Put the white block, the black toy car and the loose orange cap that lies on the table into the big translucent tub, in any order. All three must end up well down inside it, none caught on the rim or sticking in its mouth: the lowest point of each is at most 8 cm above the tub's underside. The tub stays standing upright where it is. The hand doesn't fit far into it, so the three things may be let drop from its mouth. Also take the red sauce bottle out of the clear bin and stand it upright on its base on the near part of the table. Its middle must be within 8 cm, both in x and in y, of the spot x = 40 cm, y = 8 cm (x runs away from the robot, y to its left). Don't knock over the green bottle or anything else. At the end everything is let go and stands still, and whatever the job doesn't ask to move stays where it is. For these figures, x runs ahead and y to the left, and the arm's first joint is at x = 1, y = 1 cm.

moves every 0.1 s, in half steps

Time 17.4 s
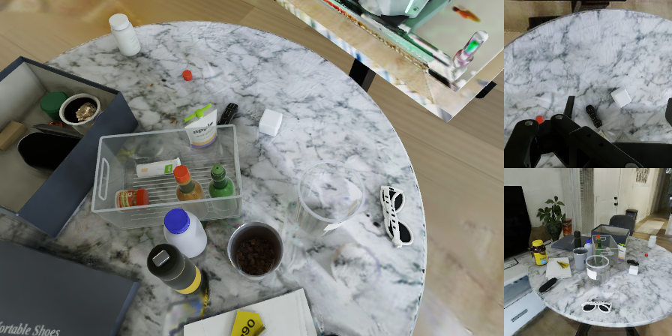C564 R509571391525597501558486420088e595470443

R488516502500500502462
R476530501500500504462
R452562503500500508465
R430588506500500510476
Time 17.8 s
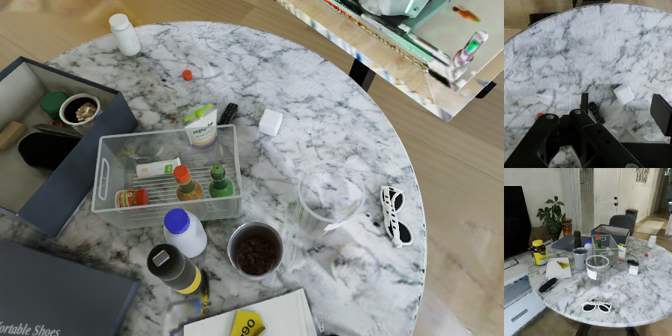C564 R506575390523597500558487419059e592470441

R408618511500498512486
R393634515502498514500
R385644517502498514500
R381648516502496514500
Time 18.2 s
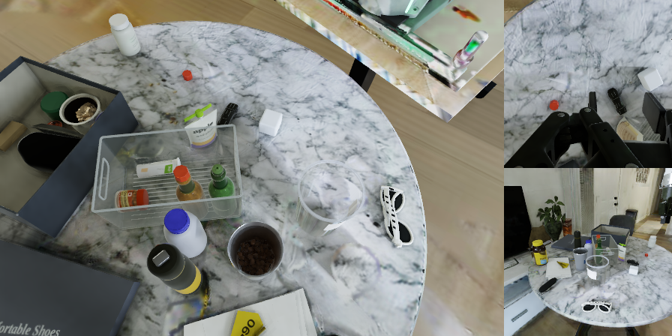C564 R493593391515599500558491419051e579470432

R380648514502496516500
R378644510500498516500
R380636506500498514500
R382632504500498514500
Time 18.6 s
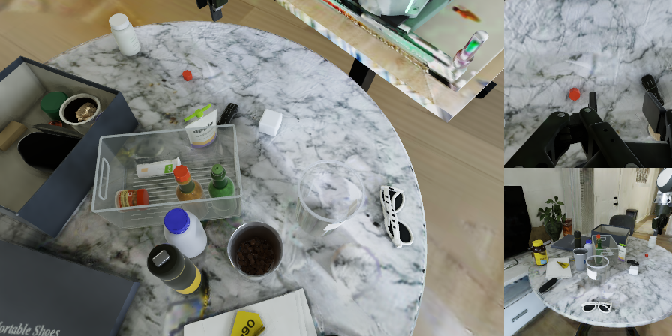C564 R478614393508600500559496419051e561474421

R390622505500498512500
R400614503500498512500
R414600501500498510500
R428590498500498508500
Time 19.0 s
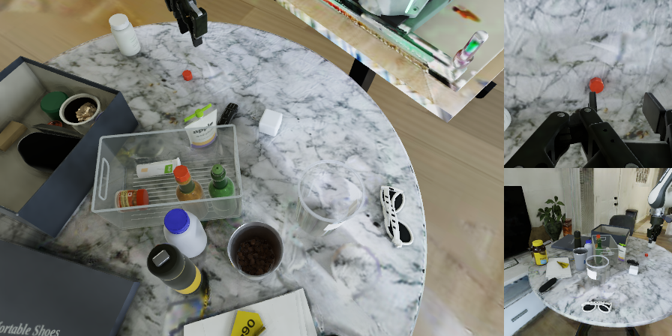C564 R467630395503600501559499419051e546482411

R444576496498498506500
R456564495
R468546495
R476532495
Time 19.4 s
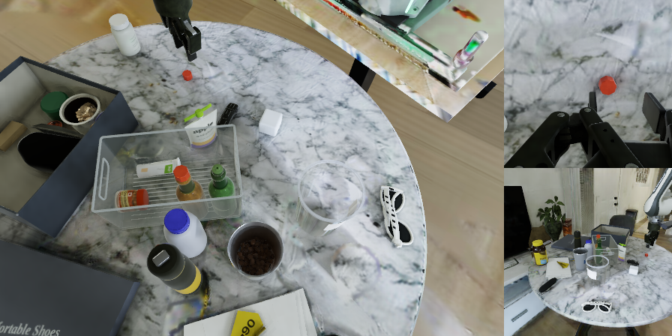C564 R463640395502600501559500420051e538489408

R480518495
R482508495
R484502496
R486500496
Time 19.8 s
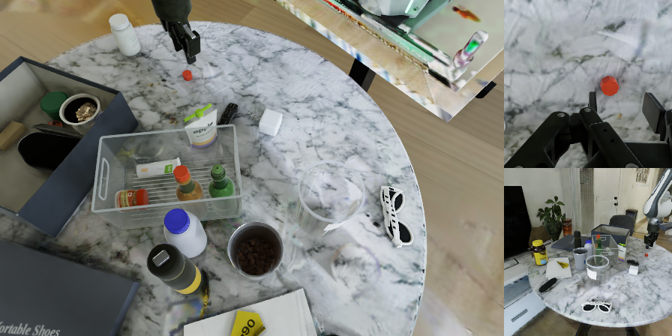C564 R462641394501600501559500420051e537490407

R486500496
R488500498
R492502500
R496502500
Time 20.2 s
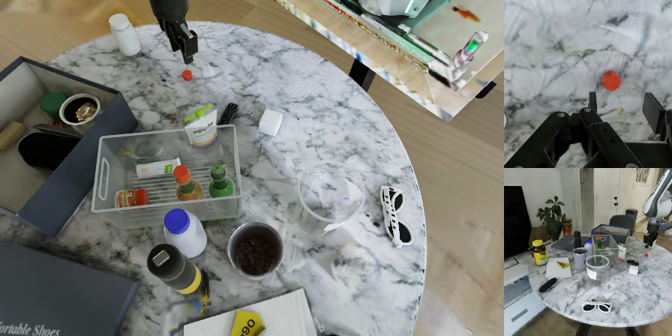C564 R460641394500600500560500420051e536490408

hold
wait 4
R500514498
R500528498
R498554498
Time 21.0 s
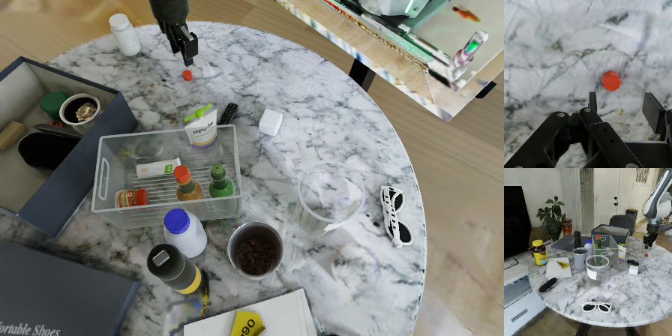C564 R460643394500600500560500420051e535492407

R496576498
R496580500
R494578500
R494558500
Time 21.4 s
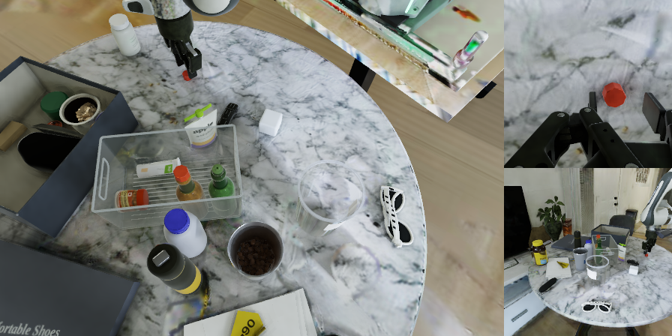C564 R461654394500600500560500420051e530498405

R492540500
R492520498
R494508498
R496502498
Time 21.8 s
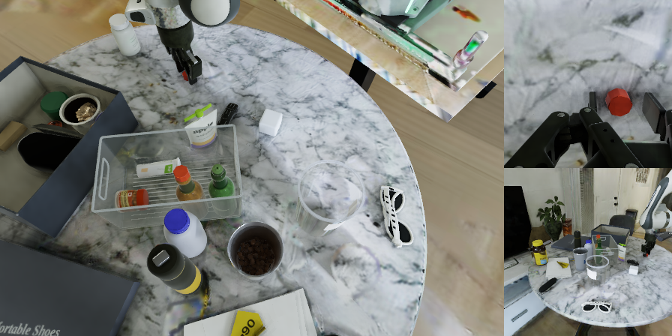C564 R460658394500600500560500420051e527501404

hold
R498500500500500500460
R498500500500500500460
R500500500500500500460
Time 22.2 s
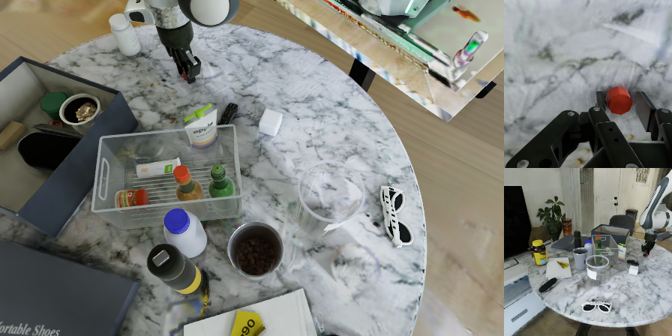C564 R460658393500600500560500420032e527501404

R500500500500500500463
R500500500500500500474
R500500500500500500476
R500500500500500500476
R500482500500500500477
R500462500
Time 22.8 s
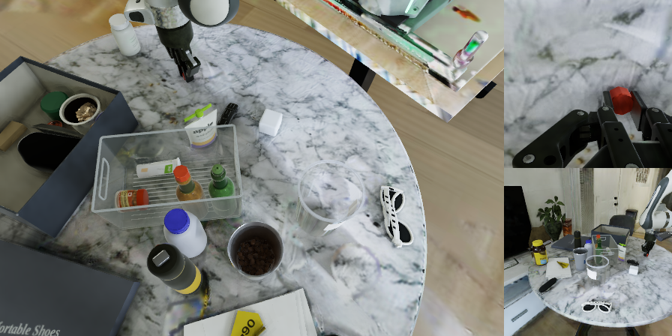C564 R460657393500600500560500420024e528500404

R510420488500498500490
R523380479
R560364444502492498490
R597362413502490496490
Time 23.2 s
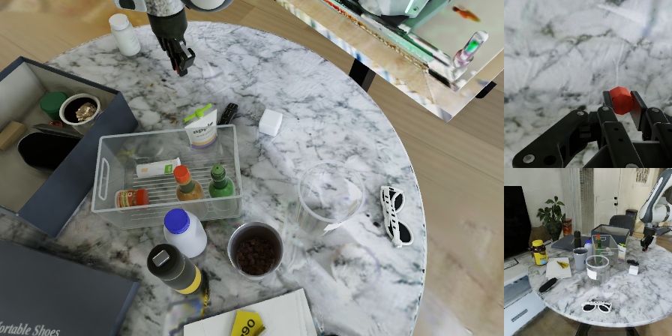C564 R459646388498600498562500422024e533494404

R630384386504488494490
R646406374504488494490
R648422376506488496490
R644430382506488496490
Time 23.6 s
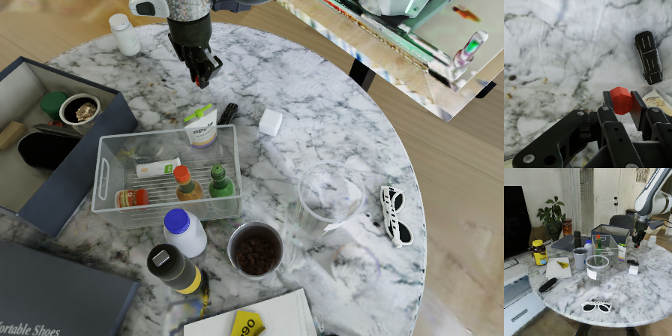C564 R475634365499600498569499428024e548485402

R640432386506488496490
R635430388506490496490
R631430388506490498490
R629430388506490498490
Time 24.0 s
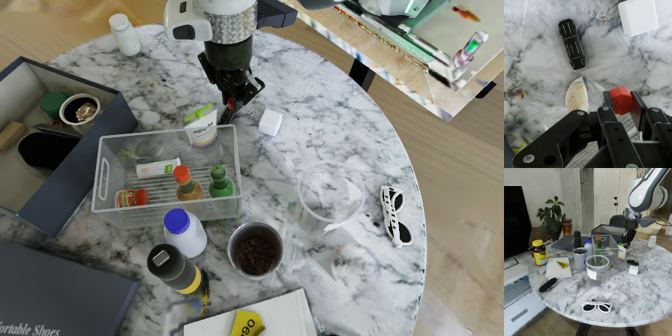C564 R493626344499600497575499434024e557481401

R627432388506490498490
R624432386506488498490
R616434385508488500490
R610436383508490500490
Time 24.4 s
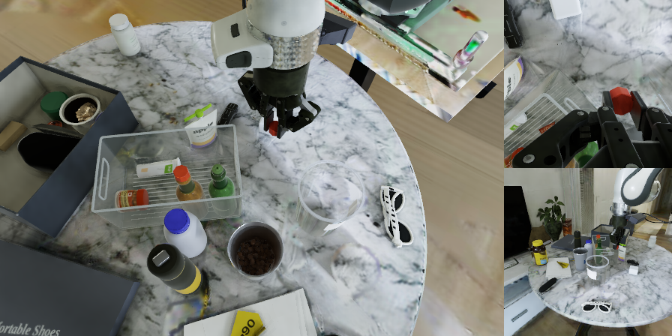C564 R512618323501600496580497440024e565479400

R601442389508490502490
R595446395508492502490
R581480410510492502490
R568512420510494502490
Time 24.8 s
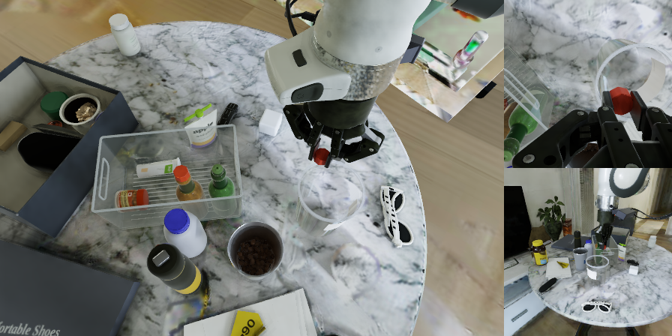C564 R527611305502600495584496446024e568479397

R544556447510498502490
R523588469510500504490
R504596488510502504490
R492594494508504506490
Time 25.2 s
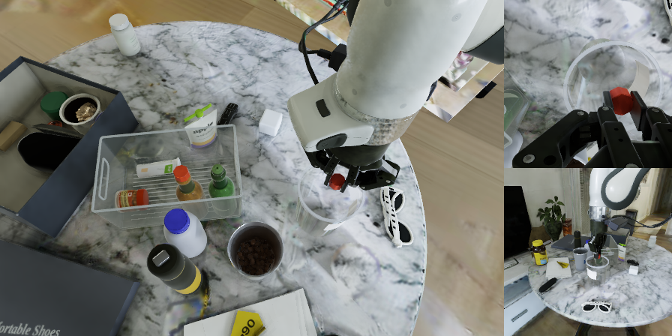C564 R533621300503600498586497448024e567484389

R490576496506504506490
R492560496504504506490
R492540498504504506490
R492526498504504506490
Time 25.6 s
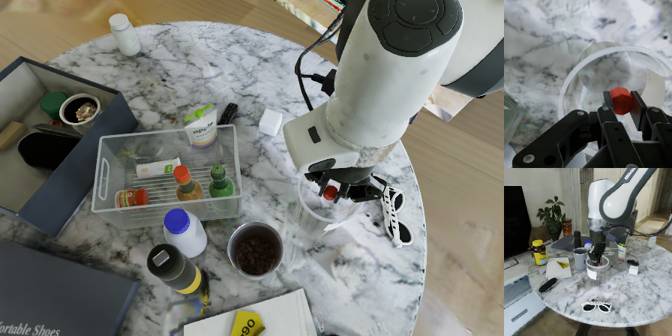C564 R533631300503600499586497448024e564489383

R494512500504504506490
R494504500502504506490
R494502502502504506518
R494500502502504506518
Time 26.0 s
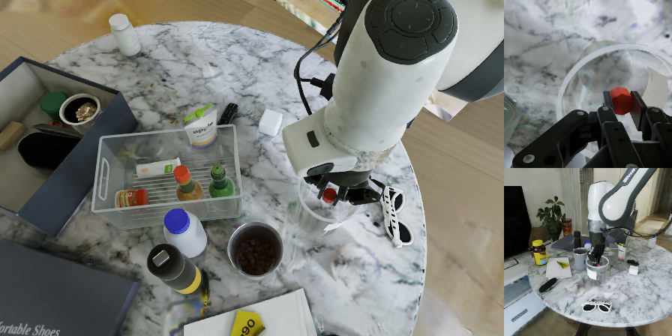C564 R532632299503600499586497448028e564490382

R496500504504504506518
R496502504504504506510
R496502504504504506500
R498502504
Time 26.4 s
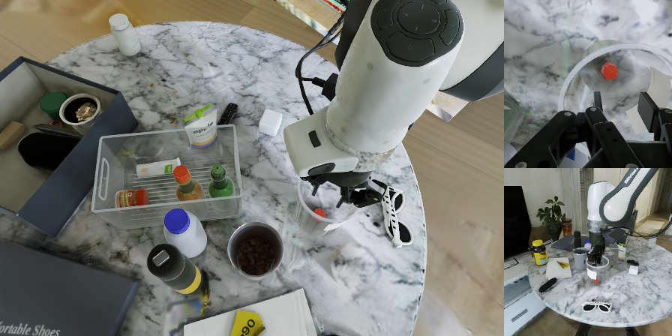C564 R532632299501600500585499447042e564490382

hold
hold
hold
hold
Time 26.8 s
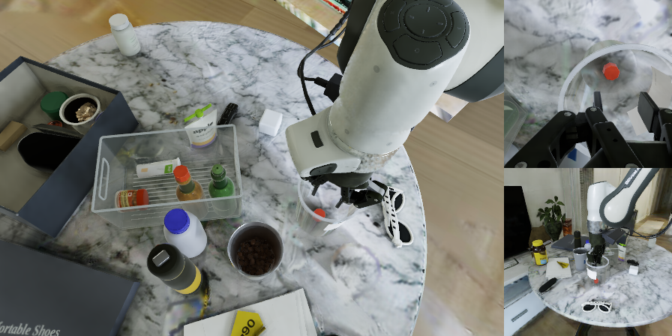C564 R532632300500600500585500447042e565490382

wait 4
R502482500
R502464500
R498428512
R495392526500498498500
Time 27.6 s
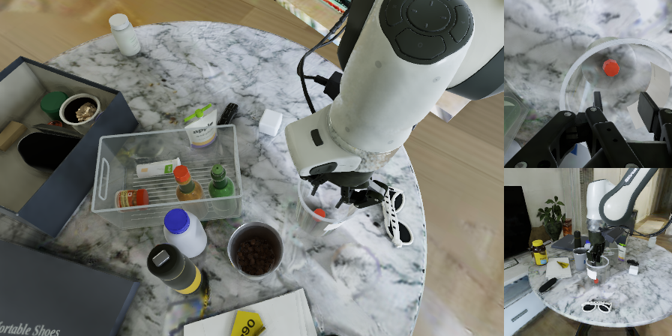C564 R531629299499600500584500446042e565488384

R480386573500494498500
R466394619500488498500
R455434665502484498528
R452468689502482496528
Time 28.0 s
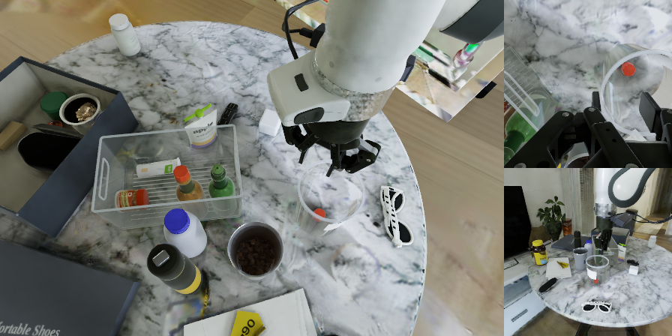C564 R524617311499600500586501449049e567481395

R456494697500482496526
R458506689498482496516
R463518673494482498506
R467526657494482498500
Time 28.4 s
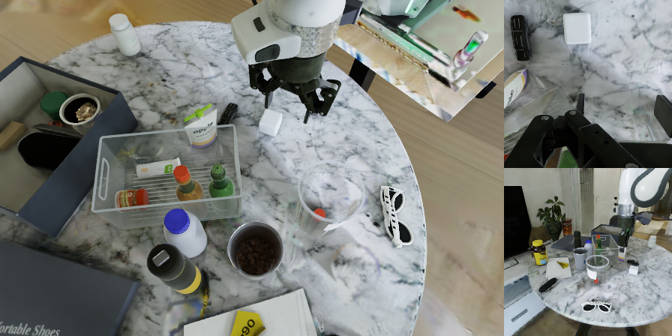C564 R515620338500600504589502455071e567476405

R476544627492484498500
R483558602492488498500
R492570566492490500500
R497578540494492500500
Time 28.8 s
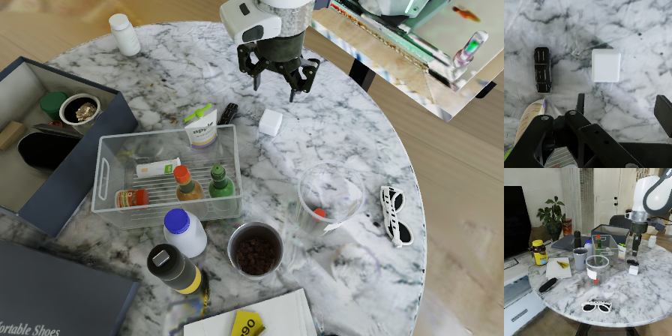C564 R511628353500600502591501460071e564476406

R499576518494494500500
R500570508496496500500
R498552502
R496538498
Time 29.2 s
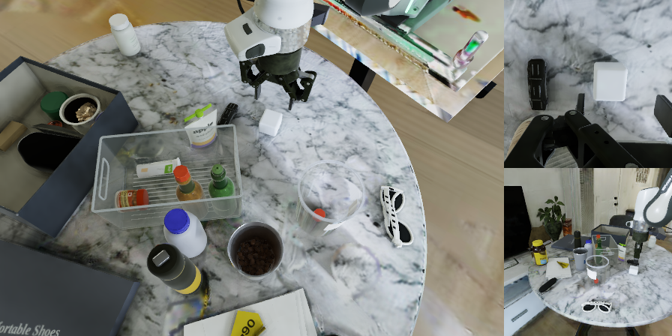C564 R512638355500600503592501461071e560480401

R494520494494498500500
R492508492494498500500
R492502494494498500500
R494500494494498500500
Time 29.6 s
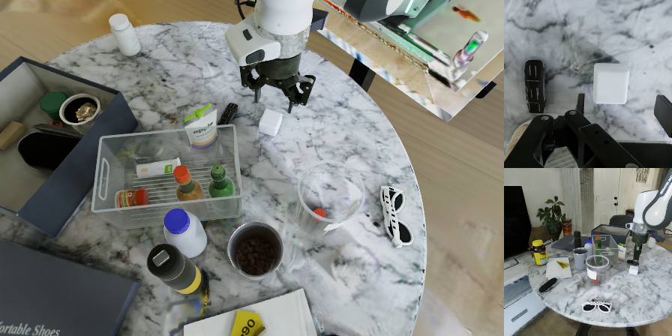C564 R512640355500600502592501461071e559481399

R494500496494498500500
R496500496
R496500498
hold
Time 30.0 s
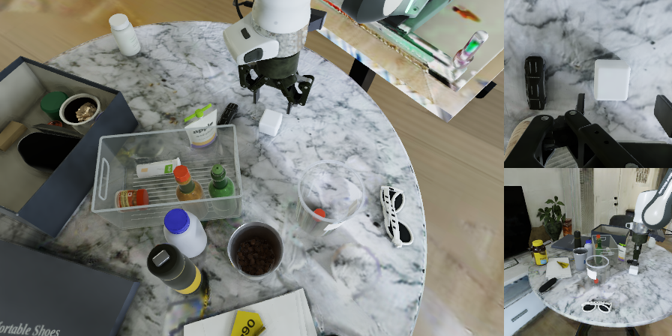C564 R511639354500600500592500461071e558481399

hold
hold
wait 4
R502516502
R500530502
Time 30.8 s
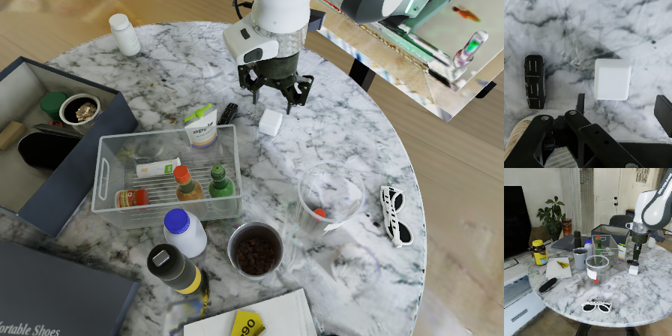C564 R511640354500600500592500461071e557482399

R500558502
R500582504
R498588502
R494586498
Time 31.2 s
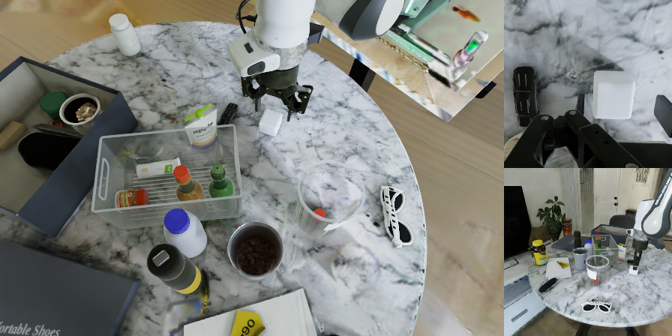C564 R512650356499600500592500461071e553487394

R490566492
R488548490
R488526488
R490512490
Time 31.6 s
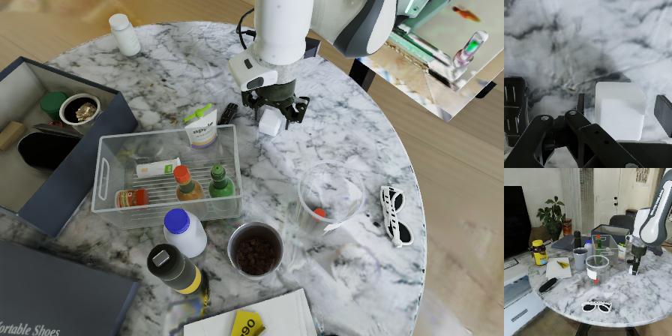C564 R512657356500600500592500461071e548492389

R492504490
R494502492
R494502492500500498460
R494502494500500498460
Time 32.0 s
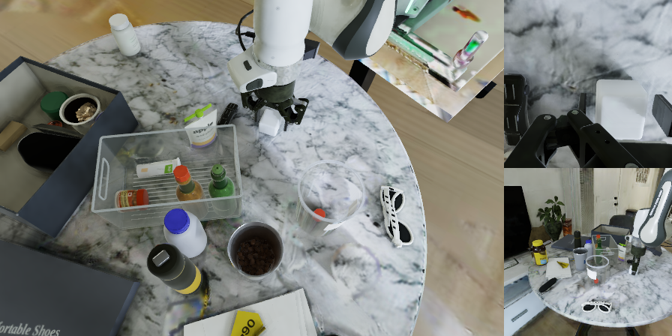C564 R511657355500600500592500461062e547493389

R496502496500500498460
R498502498502500498460
R502502500502500498460
R504502502502500498460
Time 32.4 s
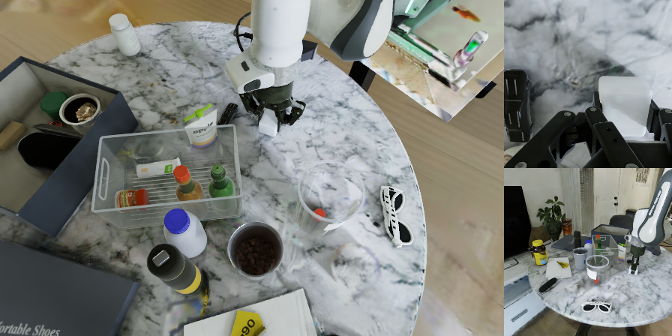C564 R511657354499600499592500461042e547493389

R504502502502500498460
R504502502502500498460
R504502502
R504502502
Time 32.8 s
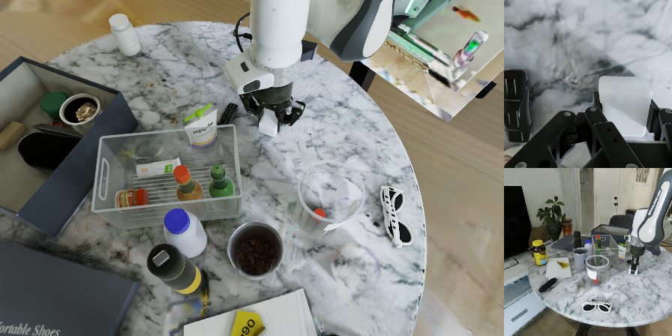C564 R511657354500600500592500461042e547493389

R504502504
R504502504
R504502504
R504484502
R504464502
R513426480
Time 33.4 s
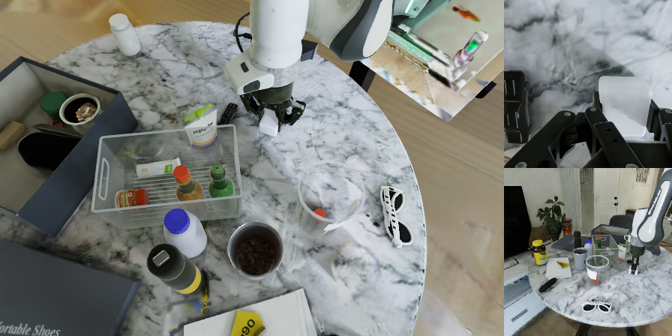C564 R511657354501600500592499461042e547493389

R517388461
R528356421
R539338393496504504490
R548334377496504504490
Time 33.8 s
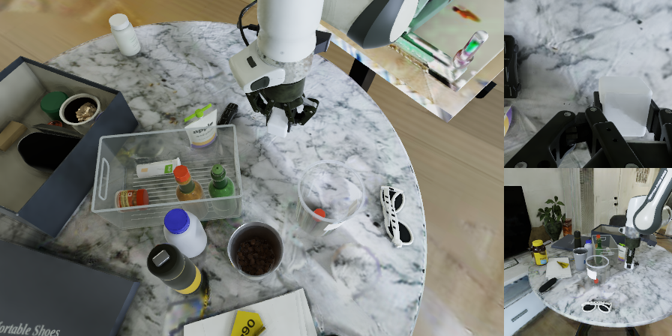C564 R516642343502600501593498463042e558485393

R548340375498504506490
R544348377500504506490
R540354379500506506490
R536360381500506506490
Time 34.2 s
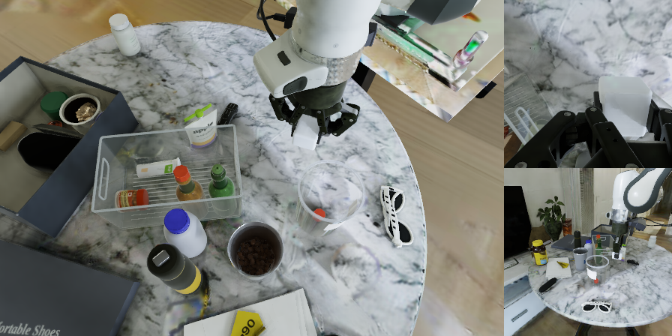C564 R525621323503600500593497463042e568478399

R534364381500506506490
R532392381500506506490
R532420379500506506490
R517490410502506508490
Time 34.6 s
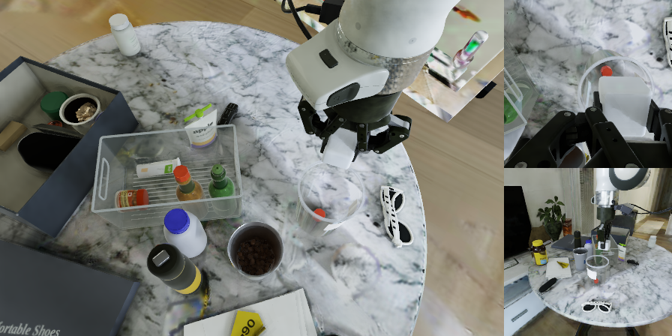C564 R533606306503600499593497462042e571478398

R504554440502504508490
R489598470504504508490
R481614481502504508490
R477602481498506508490
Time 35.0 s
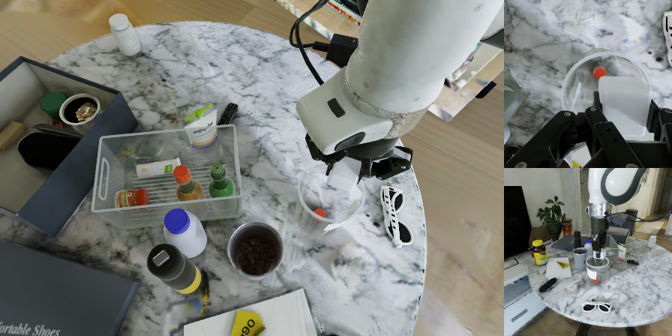C564 R535619303504600503593498462042e569483390

R477584479496504508490
R479562479494504508490
R479546479494504508490
R479530479494504508490
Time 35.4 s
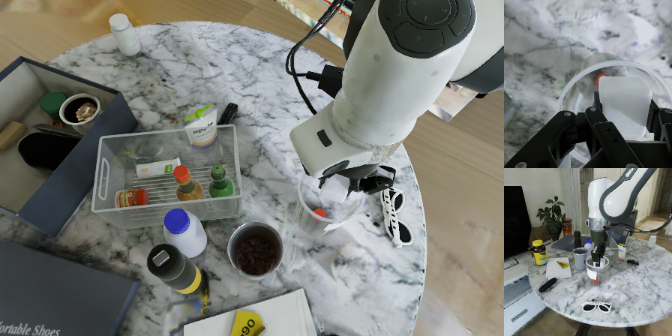C564 R535630303504600503593498462042e566488384

R481518479494504508490
R481506479494504508490
R481498481494504508490
R483494481494504508514
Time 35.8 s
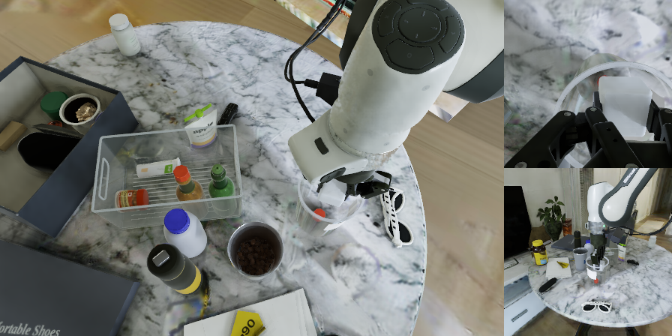C564 R534633302503600503593498462042e566490382

R483492481494504508514
R482492483494504508514
R484494488494504506508
R490496494496502504500
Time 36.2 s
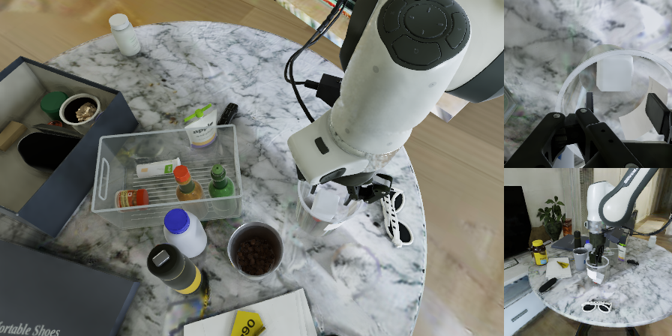C564 R533632300501600501592500461056e566490382

R494498498
hold
hold
hold
